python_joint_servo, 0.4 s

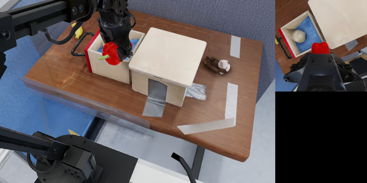R joints 4 -19 39 4 54 27, 243 26 152, 25 6 -97, -40 -90 -16, 42. Camera -81 -176 520, 53 25 -81, 43 -90 0
arm.servo_j([0.064, -0.336, 0.684, 0.067, 0.940, 0.469])
arm.gripper.move(0.042)

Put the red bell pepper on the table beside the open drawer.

arm.servo_j([0.375, -0.350, 0.737, -0.060, 0.873, 0.813])
arm.gripper.move(0.000)
